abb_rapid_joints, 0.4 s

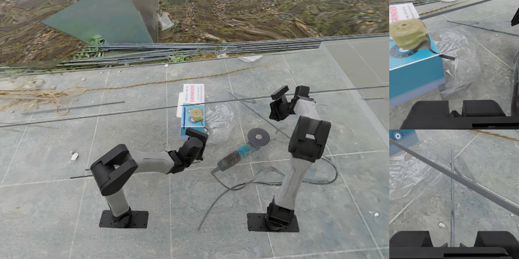R joints -17 126 100 -36 -37 -50, 507 -382 57, 54 47 -70, 67 -74 1, 20. L joints -53 99 49 18 -24 -15, 311 -11 52, 79 -37 -49, -42 -91 1, 0. Camera -198 -22 946, 57 4 -82, 3 -100 -3
T_ROB_R: MoveAbsJ [-17.0,126.2,100.4,-35.9,-37.5,-49.5], vmax, fine, tool0;
T_ROB_R: g_MoveTo 20.2;
T_ROB_L: MoveAbsJ [-53.3,99.4,49.3,17.5,-24.2,-15.3], vmax, fine, tool0;
T_ROB_L: g_MoveTo 0.0;

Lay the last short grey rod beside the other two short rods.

T_ROB_R: MoveAbsJ [-16.2,127.5,100.5,-34.8,-37.0,-49.2], vmax, fine, tool0;
T_ROB_R: g_MoveTo 29.6;
T_ROB_L: MoveAbsJ [-52.9,101.4,48.1,21.4,-24.2,-14.8], vmax, fine, tool0;
